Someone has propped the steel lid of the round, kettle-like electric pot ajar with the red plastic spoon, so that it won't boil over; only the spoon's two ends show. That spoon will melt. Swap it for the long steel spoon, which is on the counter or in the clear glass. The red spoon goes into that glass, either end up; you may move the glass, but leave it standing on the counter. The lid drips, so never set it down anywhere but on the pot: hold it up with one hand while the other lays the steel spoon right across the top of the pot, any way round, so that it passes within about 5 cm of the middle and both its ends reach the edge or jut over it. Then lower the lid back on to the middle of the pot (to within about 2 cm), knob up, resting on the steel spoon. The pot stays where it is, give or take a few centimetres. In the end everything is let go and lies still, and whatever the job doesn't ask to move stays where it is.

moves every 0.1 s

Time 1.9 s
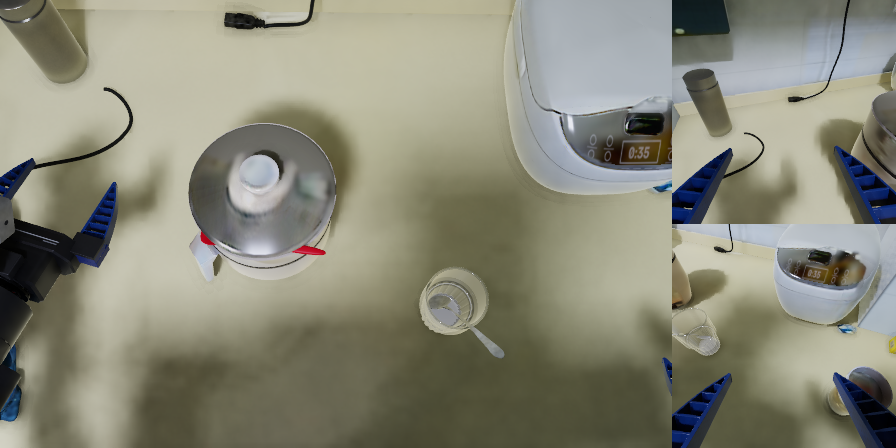C572 R605663270472559576593498536102e595619158 L427666320530526592595495470102e428661197

L506496503501502500500e497500502
L522486510502507500500e487498510
L544474518504515500500e475495520
L563465520505521501500e465491529
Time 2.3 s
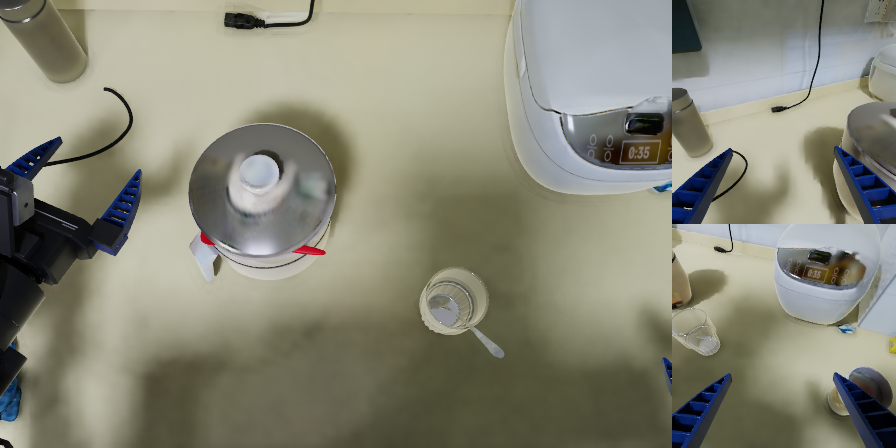C572 R605663270472559576593498536102e595619158 L439659325543523587590496456102e422659202

L575465515503525502500e459485536
L579471505501527504500e456478540
L574481495498527506500e455471542
L562494486495524509500e458465540
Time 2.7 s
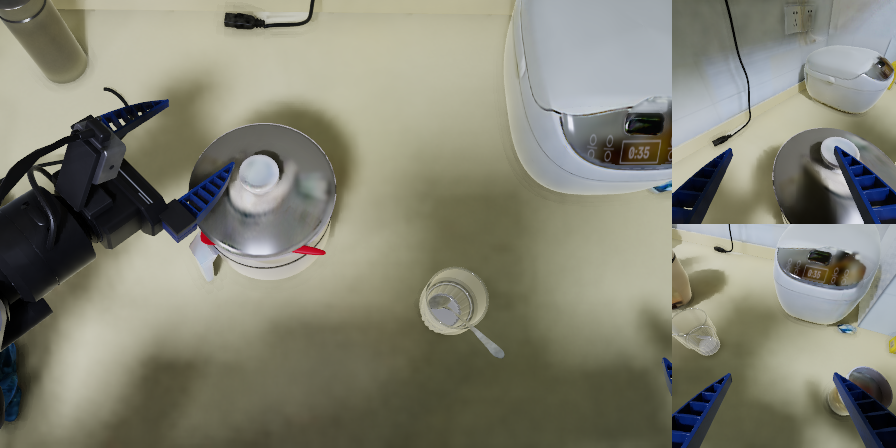C572 R605663270472559576593498536102e595619158 L469649325570527565568500427102e405649217

L546504482493520510500e463461536
L530511481492516511500e468460530
L516514483492512510500e475463523
L506512488494507508500e482471516
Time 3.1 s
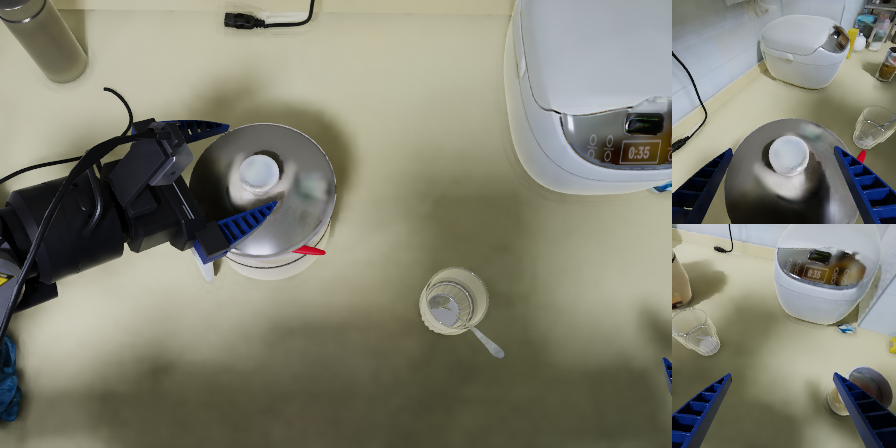C572 R605663270472559576593498536102e595619158 L480653317577544546551500414102e393635229

L501508493496503506500e490482509
L500503497498502503500e496492504
hold
hold
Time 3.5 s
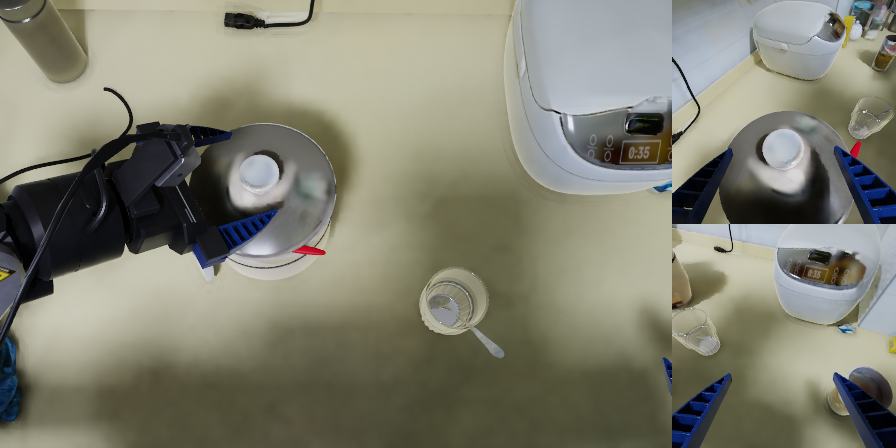C572 R605663270472559576593498536102e595619159 L480655316577548543549499413102e391631231

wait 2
Re501499500
R502499500498500500500e505495502
R503499500496499500500e511490504
R506498500494499500500e516484506
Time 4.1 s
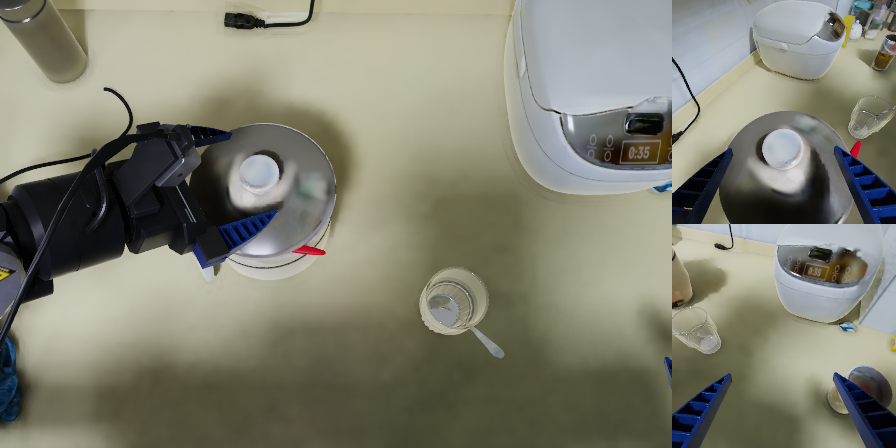C572 R606663270471561574593500537102e598616160 L480655316577548543549499413102e391631231

R507497500492499500500e520479509
R508495501490499499500e524475513
R507494503489499499500e526470517
R506493505488499499500e527466522
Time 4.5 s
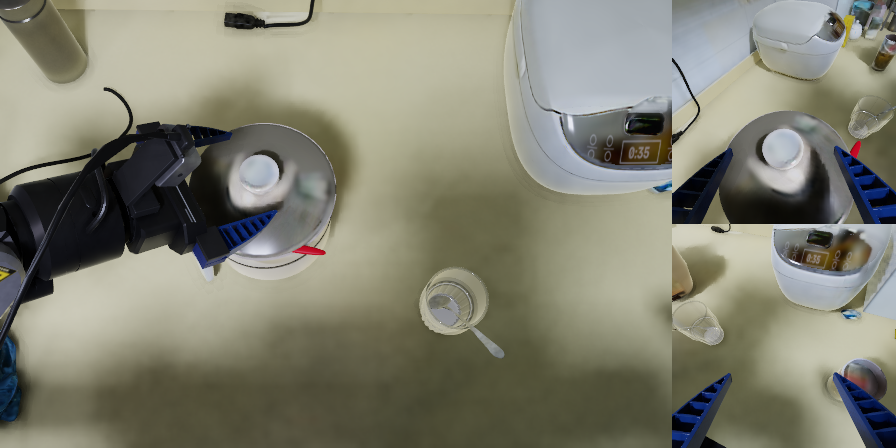C572 R608661271470571564593506537102e607606165 L480655316577548543549499413102e391631231

R505494507486499499500e528464527
R502494509485499498500e527462533
R499493512485499498500e524460538
R494494513485499497500e521459544
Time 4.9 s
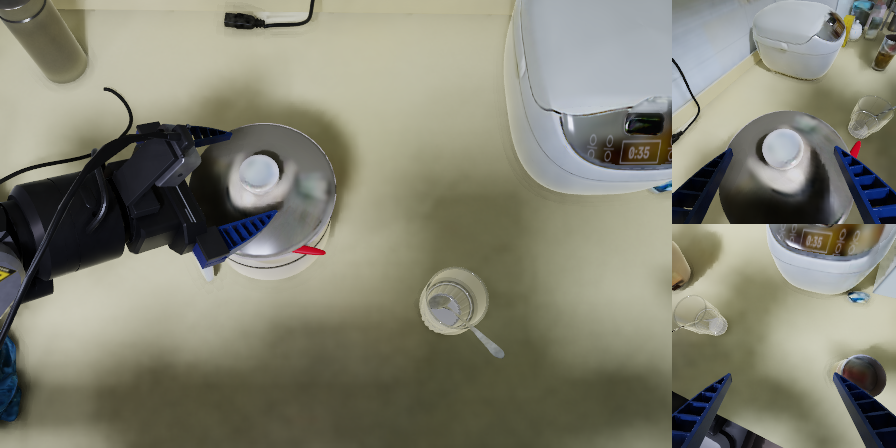C572 R608658275471583547593513535102e618590179 L480655316577548543549499413102e391631231

R490496515484499497500e516460549
R484498516483499497500e512463555
R480500517483500496500e506466559
R474503516484500495500e500470561
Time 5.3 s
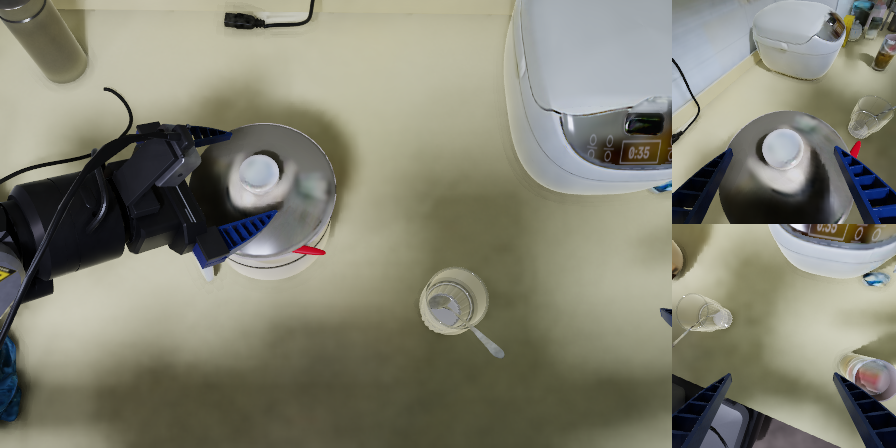C572 R601658282474593526594517530102e622576201 L480655316577548543549499413102e391631231

R468506514484499495500e494474563
R463510511484499495500e489479565
R459513509484499495500e483486564
R456516504484499496500e479491562
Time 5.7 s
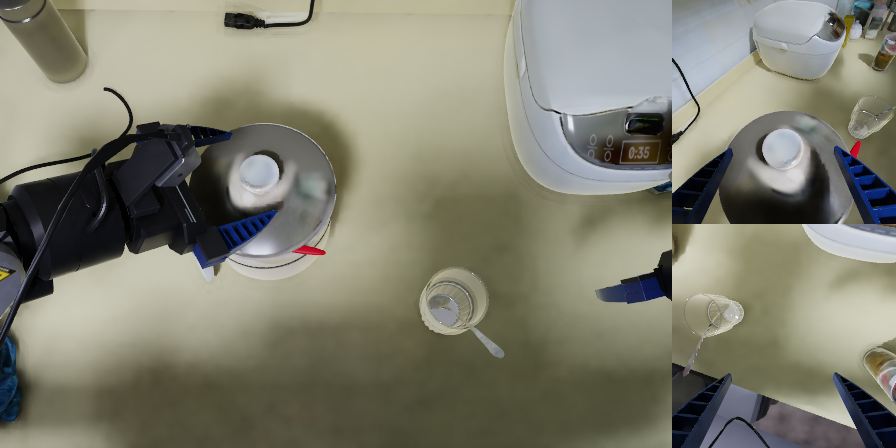C572 R586662286480598504595519525102e618569227 L480655316577548543549499413102e391631231

R455517501486499495500e475495558
R454518497487500495500e472500554
R453519492487499495500e470504549
R456519489488499495500e469507545
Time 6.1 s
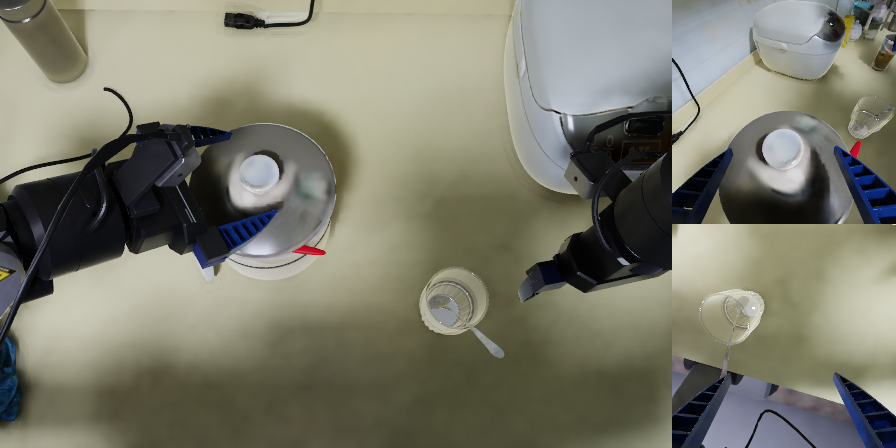C572 R569668286486598488596517522102e609568246 L480655316577548543549499413102e391631231

R457518486489499496500e469510539
R462517484490499496500e471511533
R466515484491499496500e473511527
R471512485493499497500e477510522
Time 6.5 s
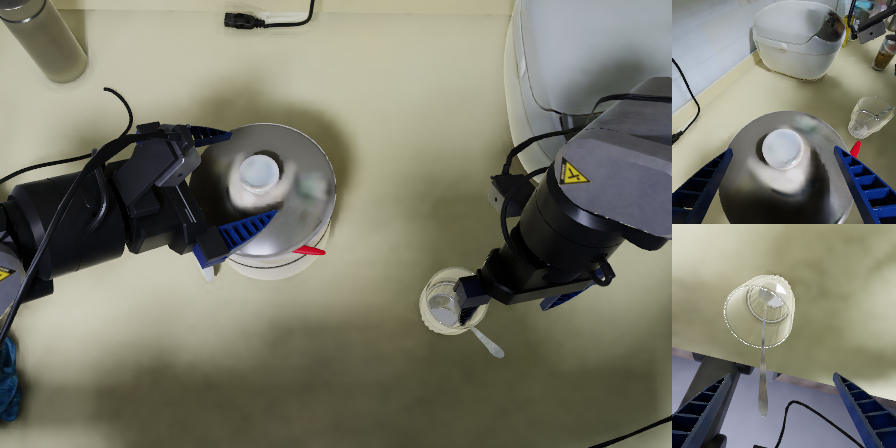C572 R552675279492596472597514520102e596572261 L480655316577548543549499413102e391631231

R476510487495499498500e481509516
R483507490496500499500e486507511
R490504494e492505507
R496502498e496502503
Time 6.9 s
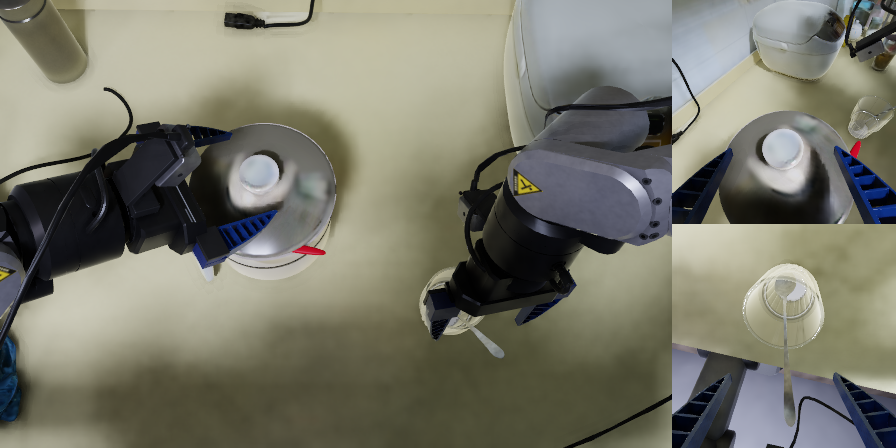C572 R546678276493594468597514519102e592574265 L480655316577548543549499413102e391631231

R498501499
hold
hold
hold
R500502499499500499460 L502502501500500500460
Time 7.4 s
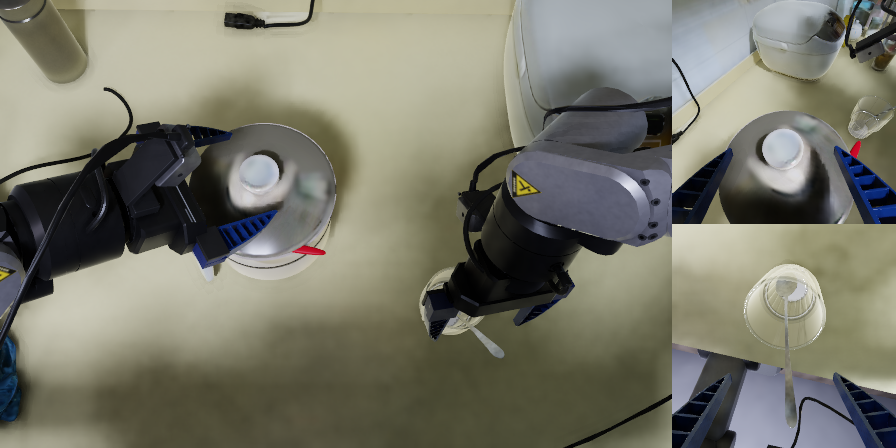C572 R546678276493594468597514519096e592575265 L480655316577548543549499413096e391631231

R500504499499500499460 L504504502500500500460
R501506500500500500460 L505504503500499499473
R502506499500500500462 L504503503501499499493
R503505499500500500475 L504503502
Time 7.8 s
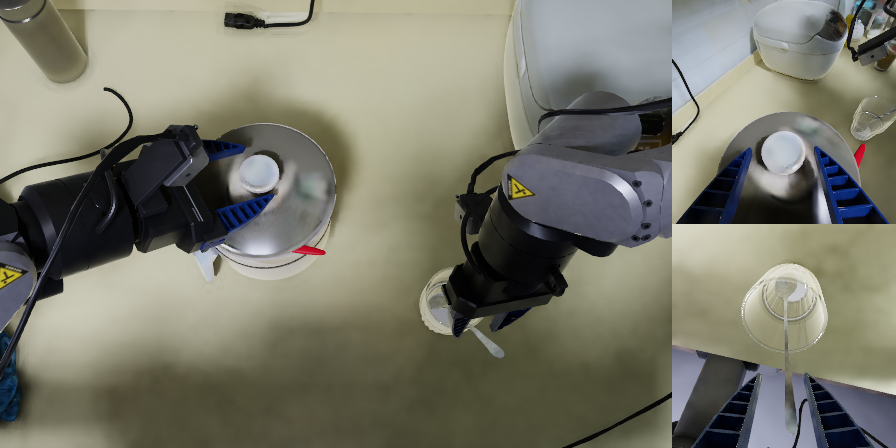C572 R546680276493594467597513519039e591575266 L481656317576547544550500413063e392633232

R502505499500500500489 L504504502
R502505499 L504503502
R501504499 L503502502
R501504499 L503501501
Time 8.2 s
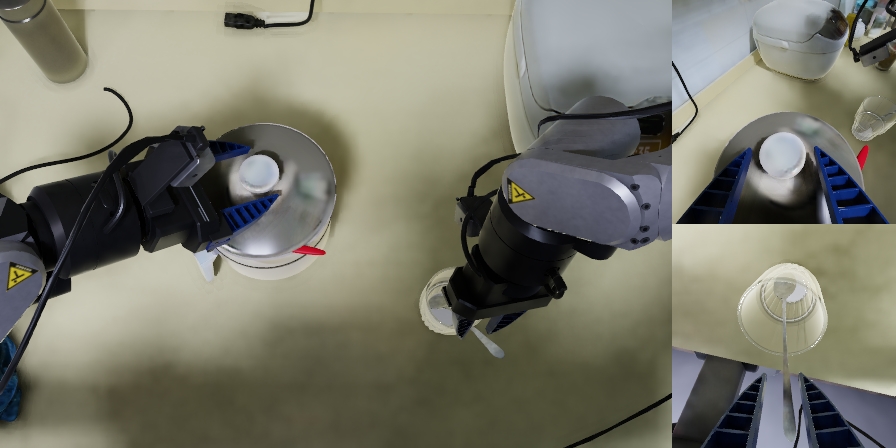C572 R546681275493594467597514519033e591576266 L482658317576548544550500413063e393633232

R501504499 L503502501
R502504499 L503501502
R502504499 L503502502
R502504499 L503502502
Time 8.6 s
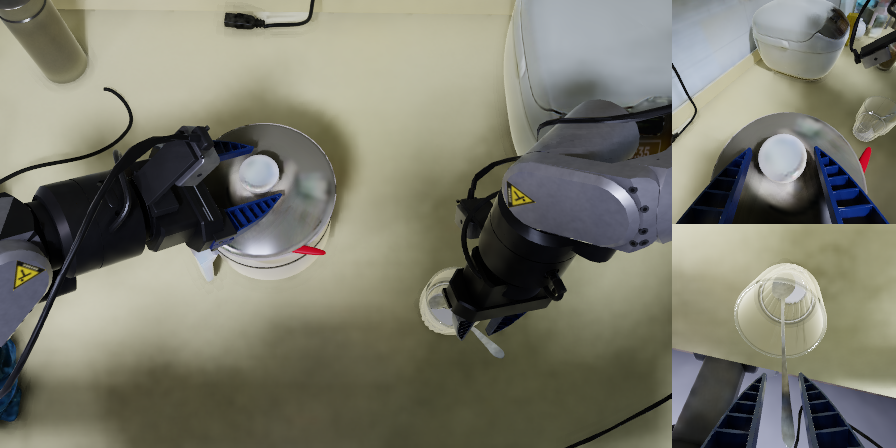C572 R547682275493594467597513519033e591577266 L483659318576548544550500413063e394634233

R501504499 L503502502
R501504499 L503501502
R501504499 L503501502
R502504499 L503502501
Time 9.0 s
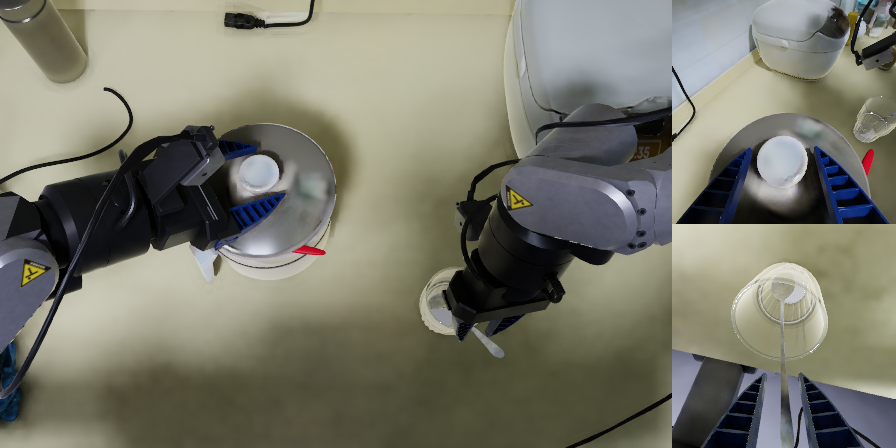C572 R547683275493594467597514519033e591577266 L484660318576548544550500413063e395635233

R501502499 L502501501
R501501500
hold
hold
R501501500500500500468 L501499500500500500460
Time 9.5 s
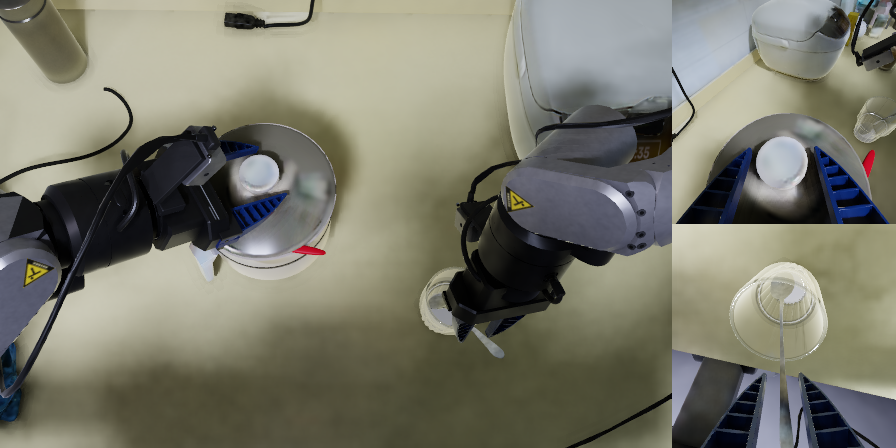C572 R547684275493594467597514519026e591577266 L484660319576547544550500413056e395635233

R501501500500500500468 L501499500500500500460
R500501500500500500481 L501499500500500500460
R500500500500500500493 L501500500500500500460
R500500500500500500493 L500500500500500500460
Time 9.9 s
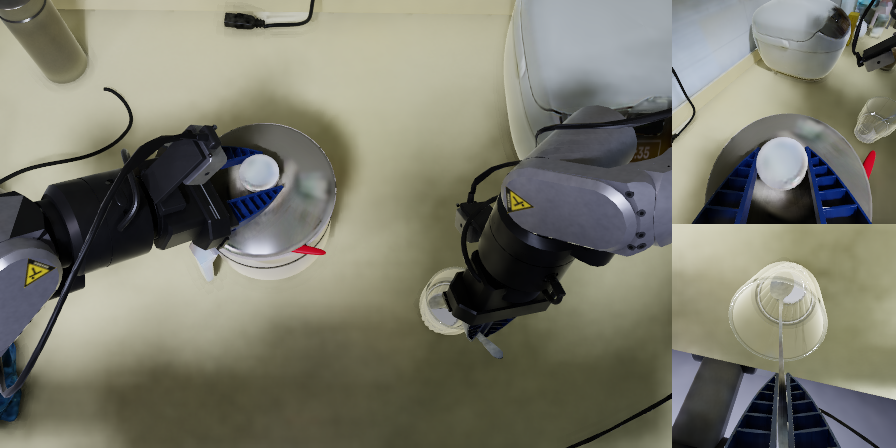C572 R547684275493594467597514519007e591577266 L484660319576547544550500413044e395635234

R500500500500500500493 L500500500500501500460
R503485496 L494491500
R506469491 L488482500
R512460488506495504493 L476474501
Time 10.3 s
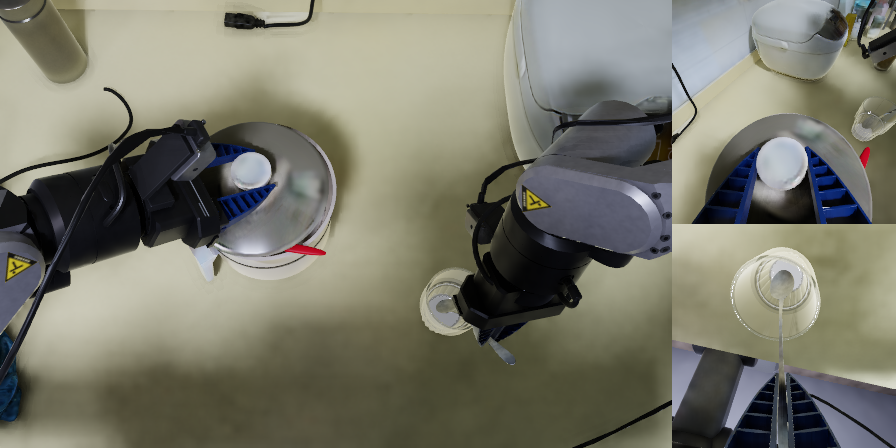C572 R549677272494595468597514521007e595573262 L481656318577548543549499413044e393632233

R516460487511489508493 L467473501
R517460490513488509493 L456471502
R515460494513488509493 L451469501
R496461508513488509493 L449468502
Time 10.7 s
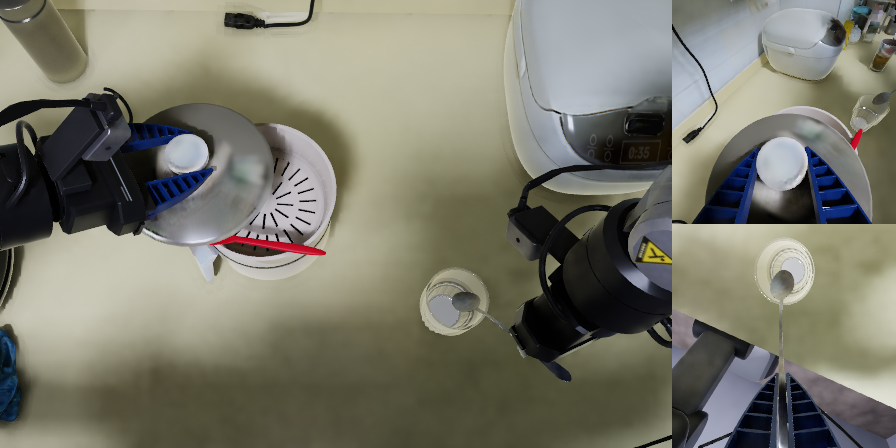C572 R555661269486598483590519540007e609565245 L465644318577548542548499412044e386624229

R478463520514488509493 L449468502
R469463524514487509493 L448467502
R469464524513488509493 L449466501
R481478515508493506493 L469479502
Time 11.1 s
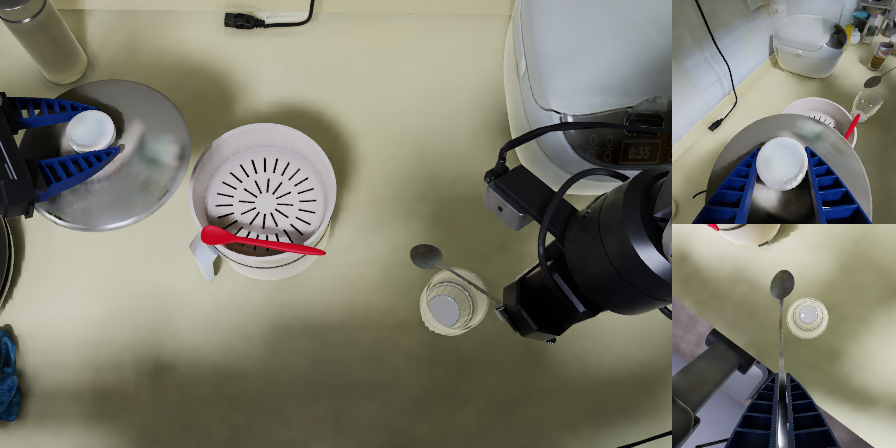C572 R545648278477597497579521558007e609562241 L446632318577548543549499413044e382617226

R494491506503498502493 L489491502
R499498500
hold
hold
hold
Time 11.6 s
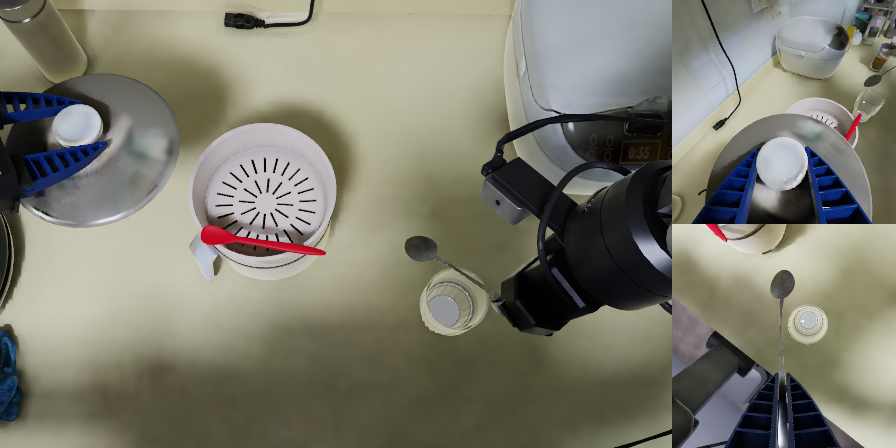C572 R544647278476597498578520559007e609562241 L444631318577548543549500413044e382616226

hold
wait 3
R495502507502498501494e498501504
R480508527507493504493e491505517
R459516551512487509493e481513534
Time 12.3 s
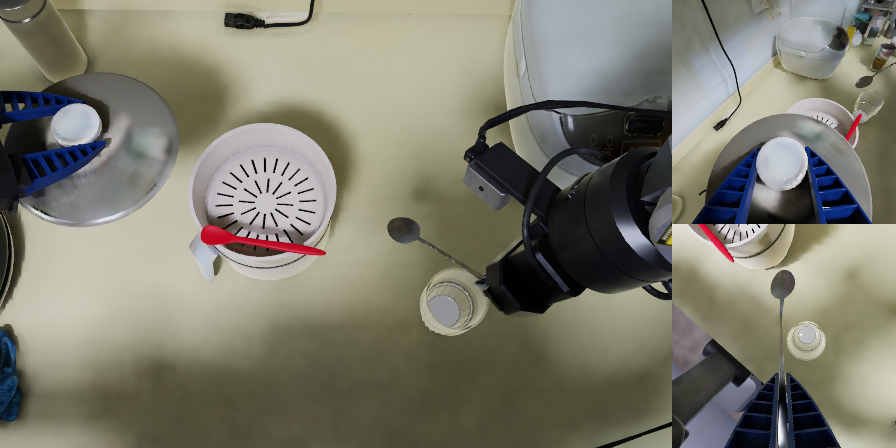C572 R538648287471596504573519566007e606564246 L444631319577547543549500413044e382616226

R438524564516482513493e473524546
R423529566518480516493e468537549
R416531558518481519493e467548545
R420528547517484519494e470552535
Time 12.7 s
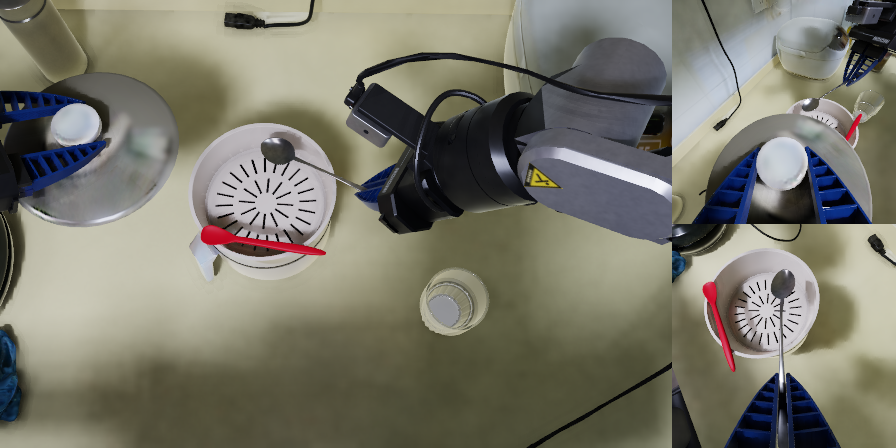C572 R507658314447583519547510588007e596577263 L444631319577547543549500413044e382616226

R437523532513489515494e475547524
R461515517507495510493e484531513
R485508507502499504493e493514505
R497503502
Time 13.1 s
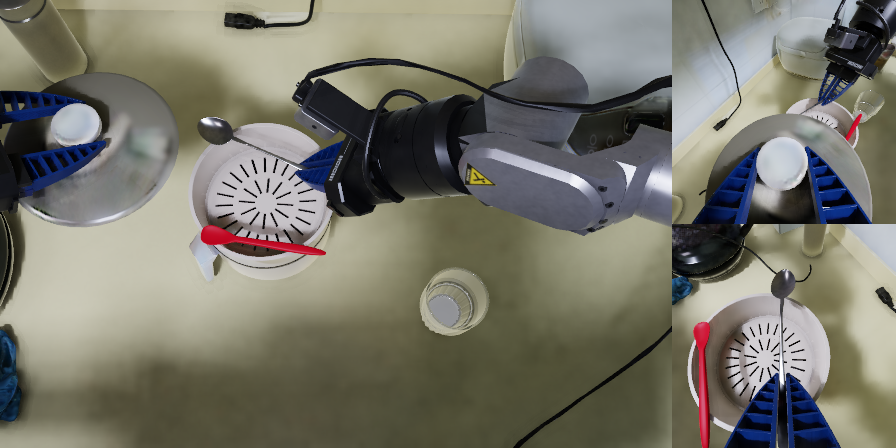C572 R494662321436574522540507592007e590588269 L444631319577547543549500413044e382616226

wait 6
R500502500
R500503500
R500504499
R500504499
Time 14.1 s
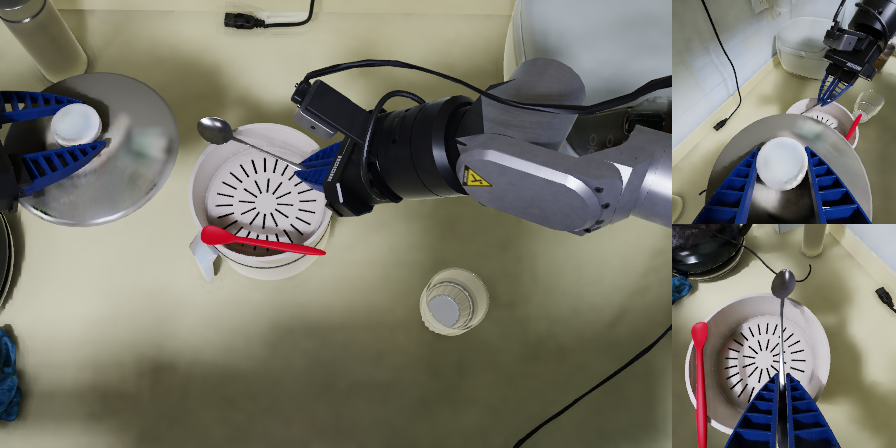C572 R494663321436574522540506592007e589589269 L444631319577547543549500413044e382616226

R499505498
R499505498
R499505498
R500505499
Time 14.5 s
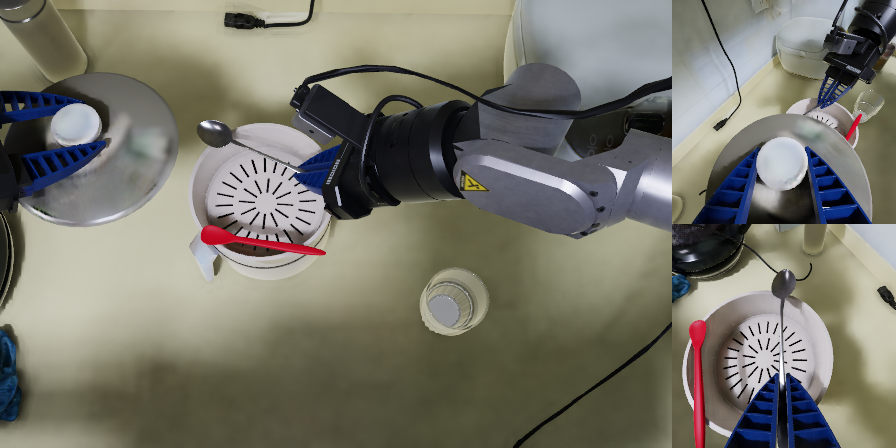C572 R493665320436574522540507592007e589589269 L444631319577547543549500413044e382616226

R500505499
R500505499
R500505499
R500505499
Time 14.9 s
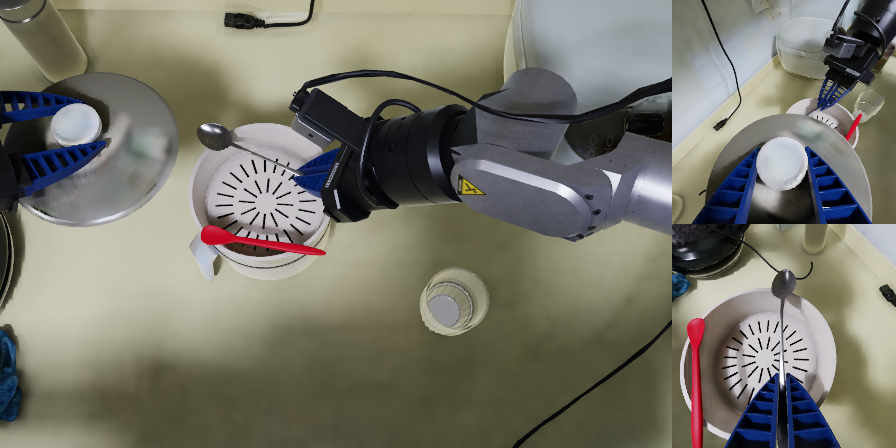C572 R493666320436574522539507592007e589590269 L444631319577547543549500413044e382616226

R501505500
R501505500
R501505500
R500505499
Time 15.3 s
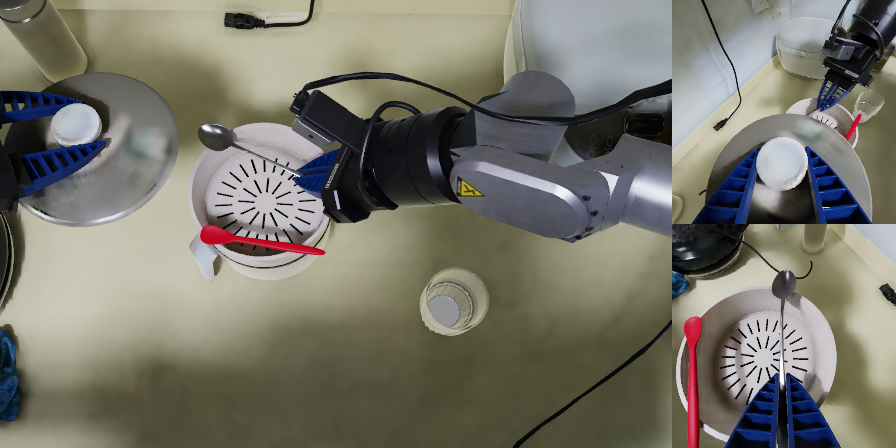C572 R493667321436573522540506592007e589591269 L444631319577547543549500413044e382616226

R500500500
R500500500
hold
hold
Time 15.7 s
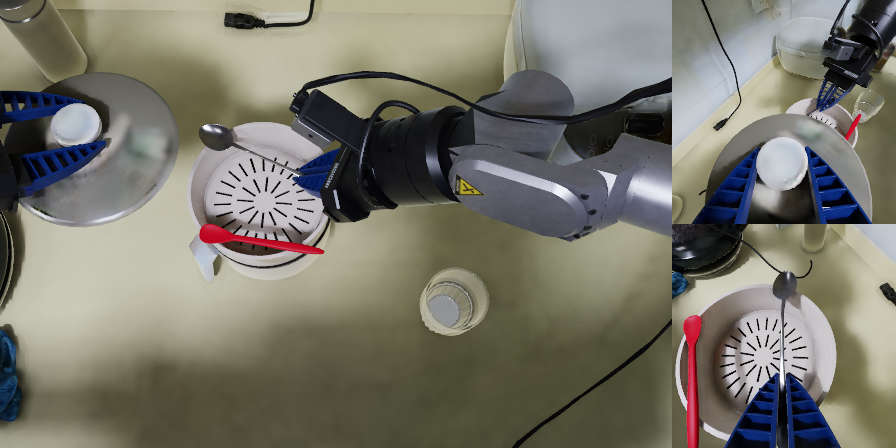C572 R493667321436574522540507592007e588591269 L444631319577547543549500413044e382616226

hold
hold
R500500500501500501521
R500500500501500501521
R501501499500500500516
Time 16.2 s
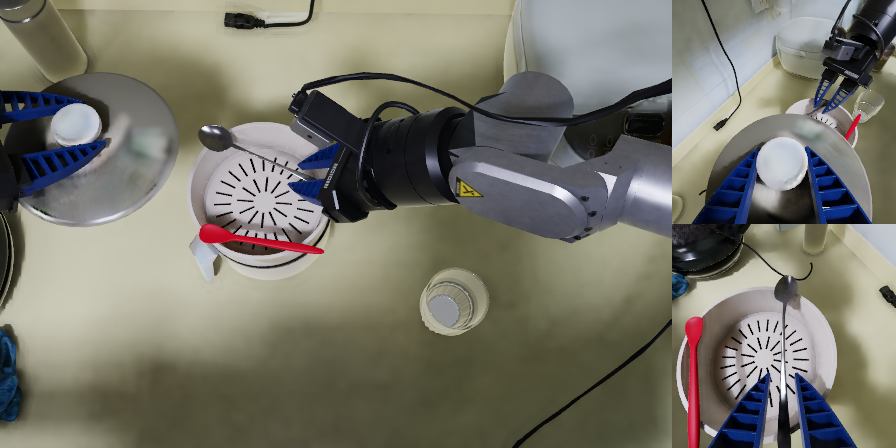C572 R493667321436573523539506592026e589591269 L444631319577547543549500413044e382616226

hold
hold
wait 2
R501484501
R501469502
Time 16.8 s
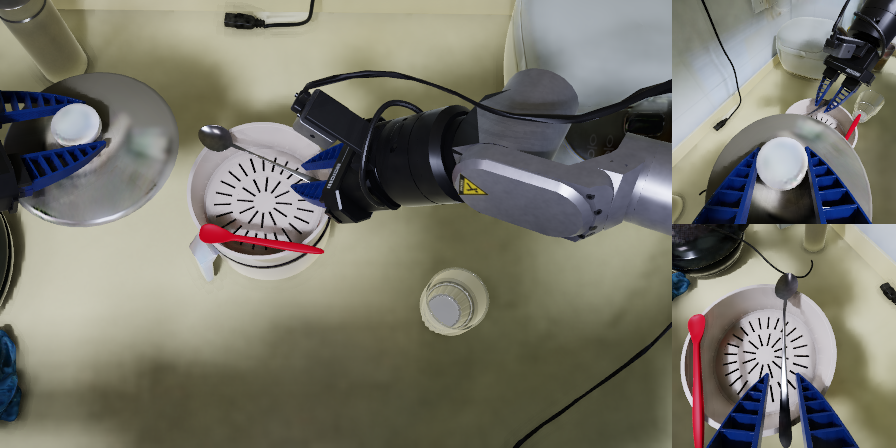C572 R494664320436574522540507592027e589590269 L444631319577547543549500413044e382616226

R498473504
R498489502
hold
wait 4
R497501495500498502500e502503499
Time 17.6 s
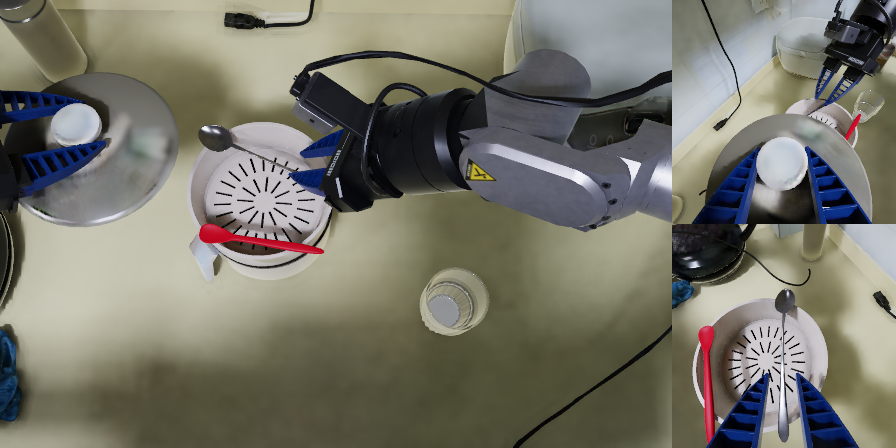C572 R493660321435573522539506592027e590588268 L444631319577547543549500413044e382616226

R490504481502493506500e508512496
R484508466504489511500e515523491
R481507457506487514500e520529487
R484503457507489515500e520529484
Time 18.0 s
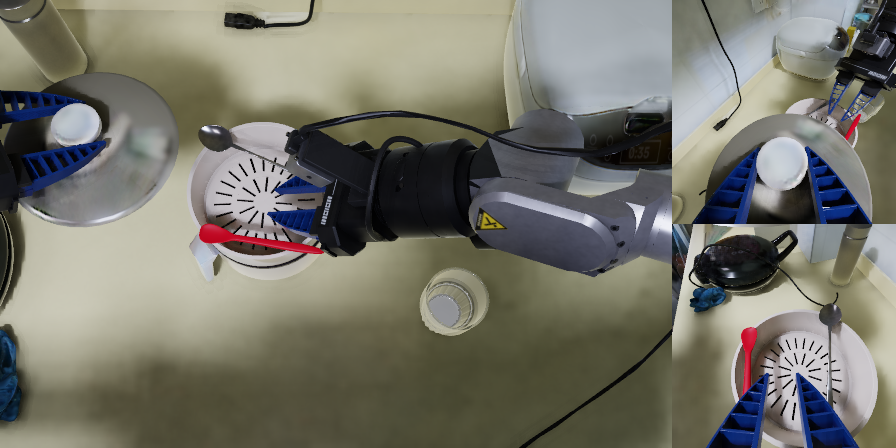C572 R486661308422560517523503597027e595595265 L444631319577547543549500413044e382616226

R488498464507492514500e518525484
R494498477504496509500e512516489
R498499490500499504500e505507495
R499499498
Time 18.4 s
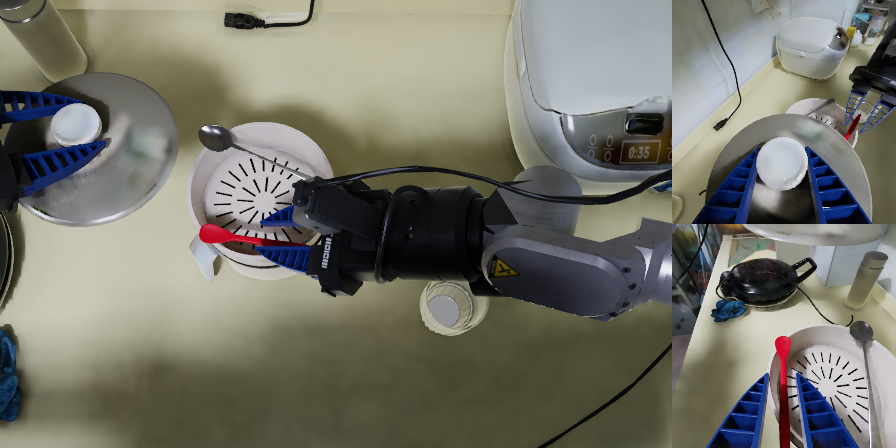C572 R483660300415550515517500599027e600601261 L444631319577547543549500413044e382616226

hold
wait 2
R500502501
R500503501
R500504500
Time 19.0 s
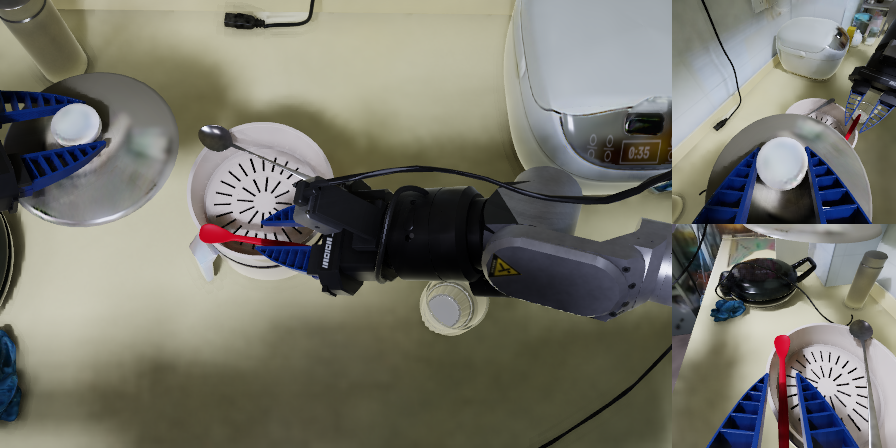C572 R483661300415550515517500599027e600601261 L444631319577547543549500413044e382616226

R499504500
R499504500e497495503
R499504500e497494503
R501505501
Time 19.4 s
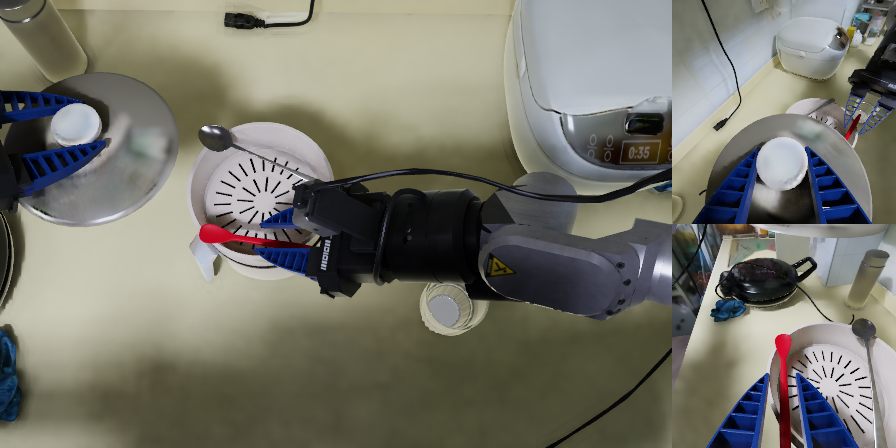C572 R483662300415550515517500599027e599601262 L444631319577547543549500413044e382616226

R501505501
R500505500
R499504499
R499504500
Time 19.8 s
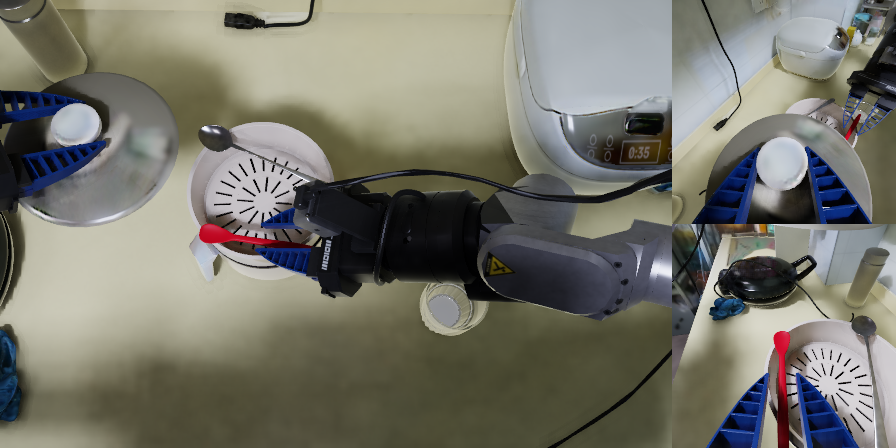C572 R483663300415550515517500599027e599601262 L444631319577547543549500413044e382616226

R499505500
R500504500
R500504500
R500504500e498498502
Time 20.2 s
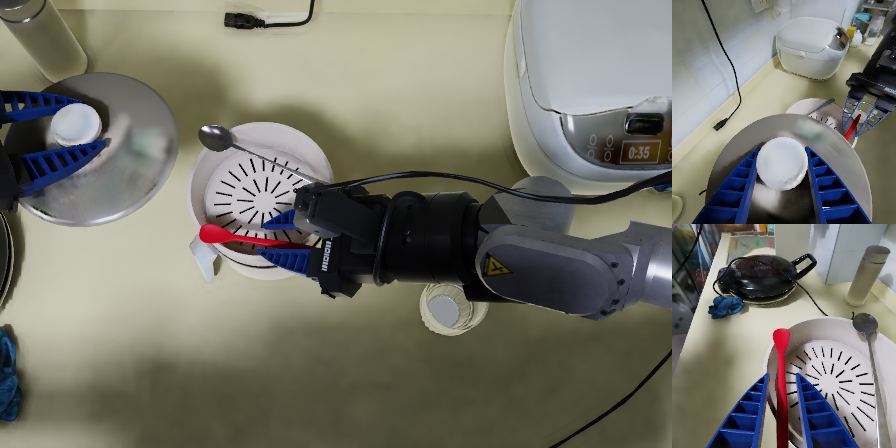C572 R483665300415550515517500598027e598602262 L444631319577547543549500413044e382616226

R499504499e498498502
R500505500
R500504500
R500505500
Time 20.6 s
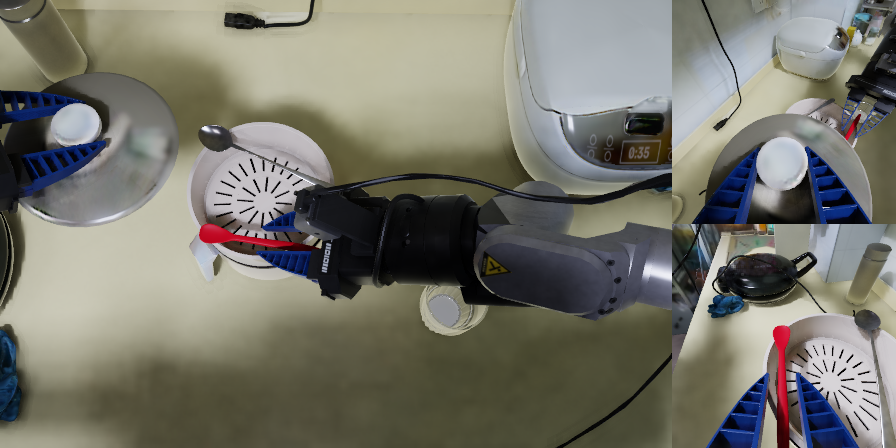C572 R483666300415550515517500598027e598602262 L444631319577547543549500413044e382616226

R499504500
R500504499
R500500500
hold
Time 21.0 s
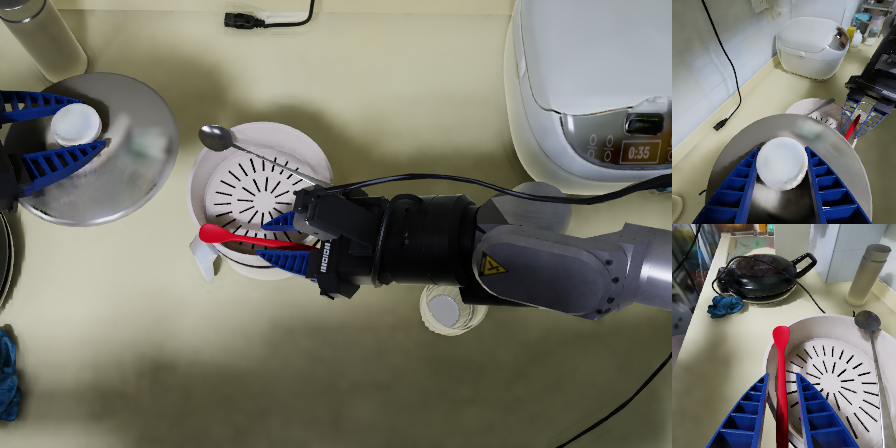C572 R483666300415550515517500599027e598603262 L444631319577547543549500413044e382616226

hold
hold
hold
R500501500500500500473
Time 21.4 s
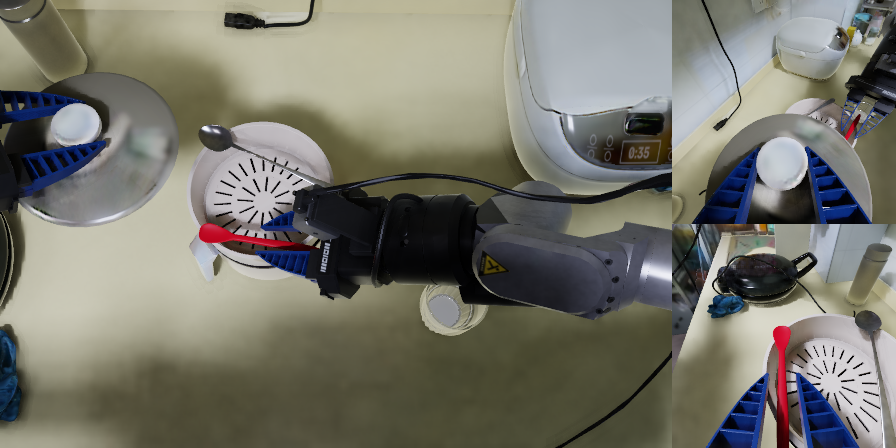C572 R483666300415550515517500599021e598603262 L444631319577547543549500413044e382616226

R500501500500500500473
R500500500500500500486
R500500500500500500492
R500500500500500500492
R500500500500500500492
R500478500
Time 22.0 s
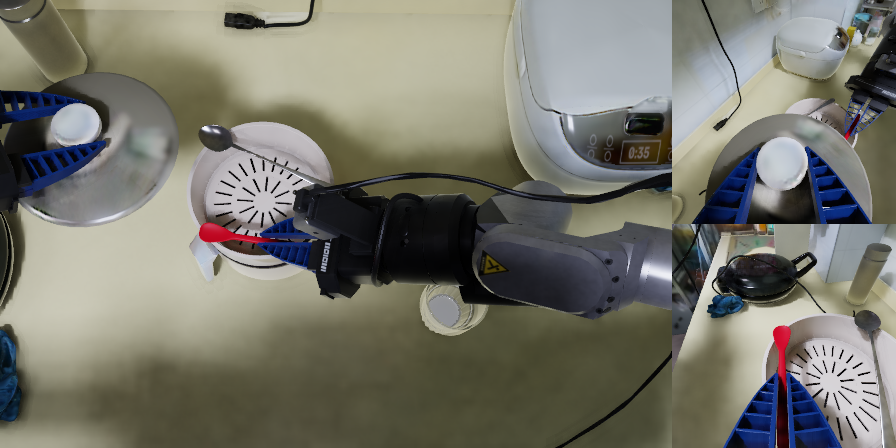C572 R483665300415550515517501598008e598602262 L444631319577547543549500413044e382616226

R500455500
R499464501
R499487500
hold
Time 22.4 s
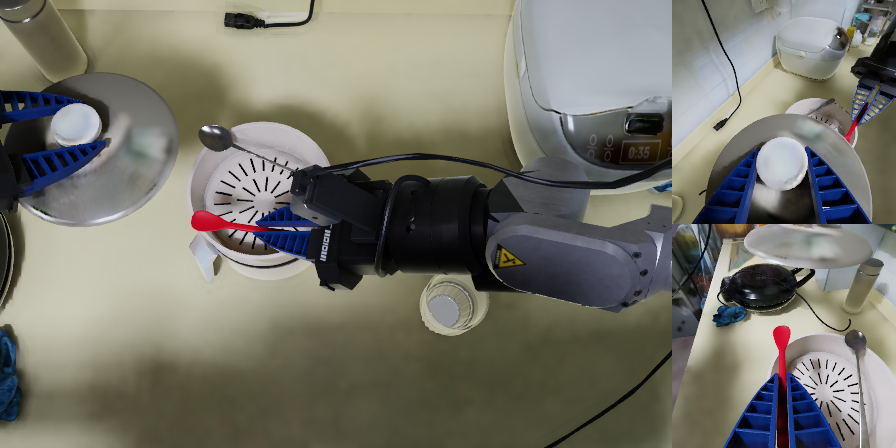C572 R483655300415550515517500598008e599594262 L444631319577547543549500413044e382616226

hold
hold
R501499499501499500492e501500499
R502500498503498499492e502500499
R503501496506495498492e502500498
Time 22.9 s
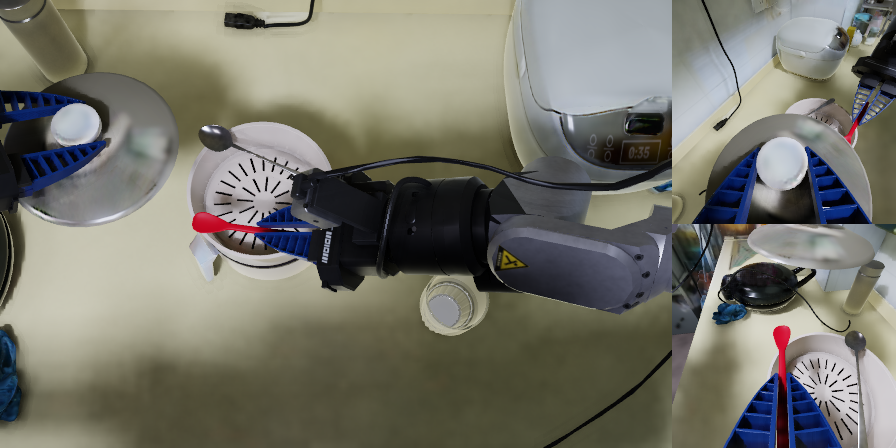C572 R483655300415551514515496599008e599594262 L444631319577547543549500413044e382616226

R504501492509492497492e503500498
R506502491510490495492e504500497
R508502489513488494492e505500496
R510502489515486494492e506499495
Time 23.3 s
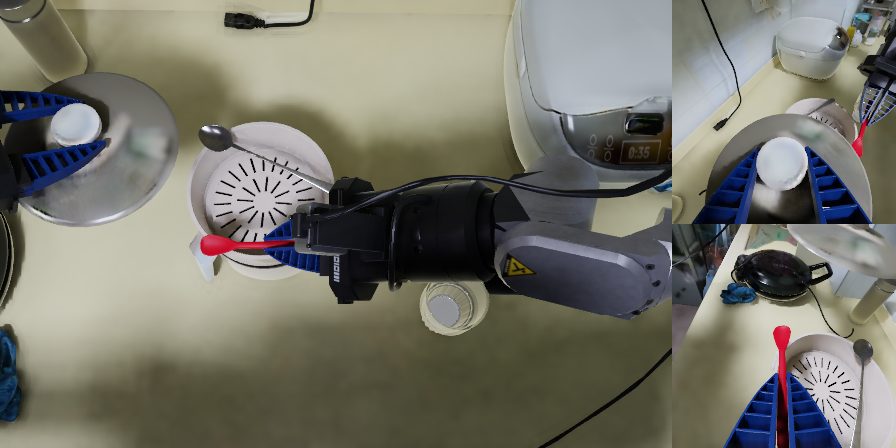C572 R486656296417555510498479598008e601594261 L444631319577547543549500413044e382616226

R512504487517483493492e506499495
R514504488518482492492e506498495
R517505488520481491492e507498494
R519505489521479491492e508498493
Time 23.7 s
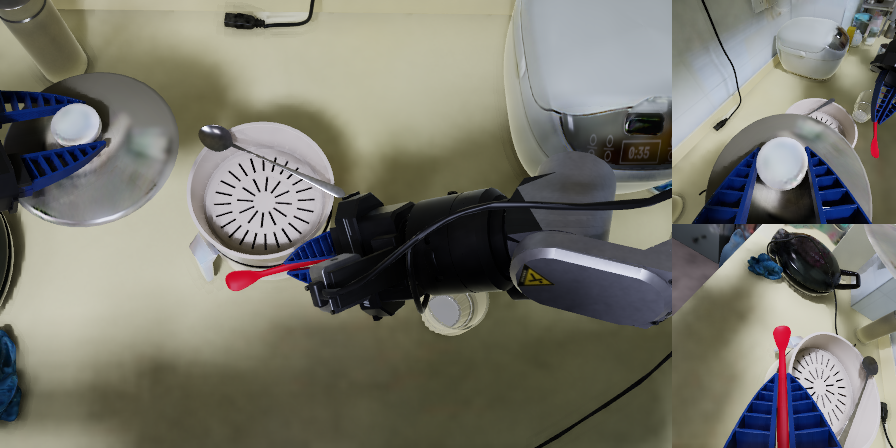C572 R492659290423564504467455583008e603593258 L444631319577547543549500413044e382616226

R521506489521478490492e508498493
R523506491522477489492e508498493
R524506492522476489492e508497492
R526506494521475489492e508497492
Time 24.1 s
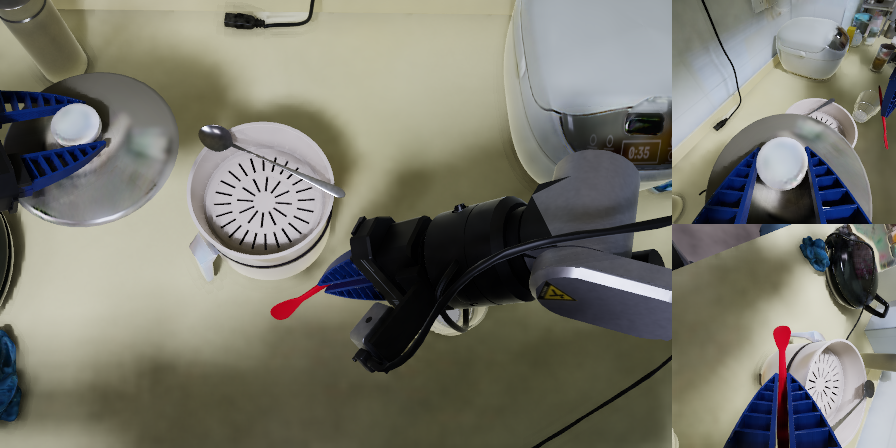C572 R502662286435576502434442549008e606592256 L444631319577547543549500413044e382616226

R529506496521475488492e508497492
R530505498521475488492e508497491
R530504499520475487492e508496491
R531503500518476487492e507496492
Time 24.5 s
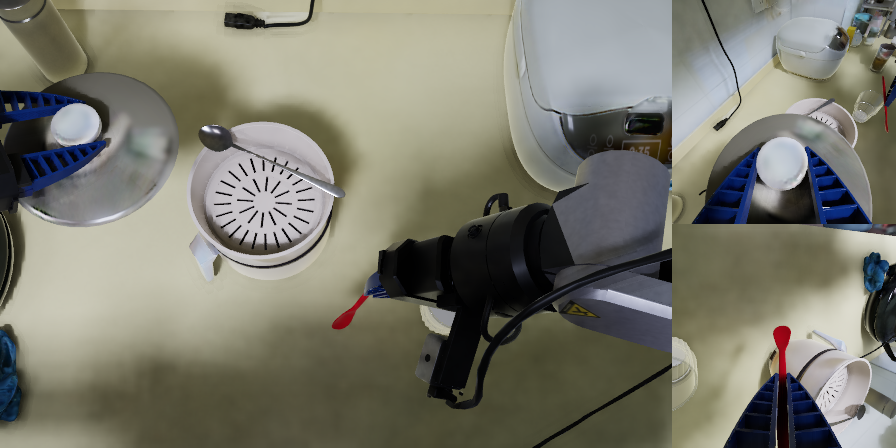C572 R515664285450586504414450503008e609590252 L444631319577547543549500413044e382616226

R531502502517477487492e507496492
R531502503516478486492e506497492
R530500503515478487492e506497493
R528499504513480487492e506497493
